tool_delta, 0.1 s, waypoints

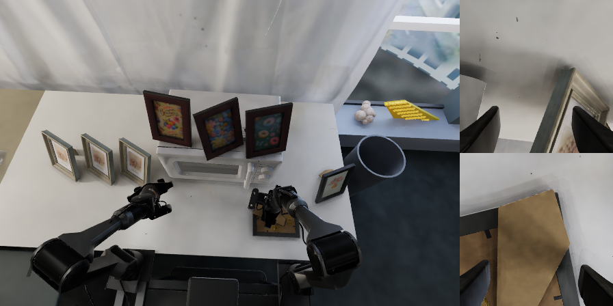R 171 954 211, -6 100 2, 33 0 94, 75. L -283 908 289, -18 81 56, -94 4 -35, 59. Camera 992, 2 90 43, 100 -2 0

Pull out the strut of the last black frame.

R498496516501500501497 L500500500499501501499
